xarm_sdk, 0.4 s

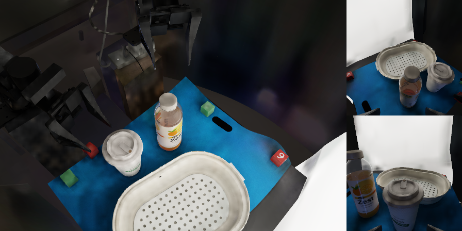R 302 -156 93, 96 27 -9, 27 -96 -2, 74. L 329 60 212, 74 -50 -45, -55 -83 0, 74. Camera 653 -232 670, -40 36 -84, 68 74 0
right.set_servo_cartesian([302.2, -155.7, 92.6, -166.4, -84.5, 2.1])
right.set_gripper_position(850)
left.set_servo_cartesian([329.0, 60.1, 212.2, 179.5, -63.3, -33.2])
left.set_gripper_position(850)

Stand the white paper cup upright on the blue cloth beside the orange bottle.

finish()
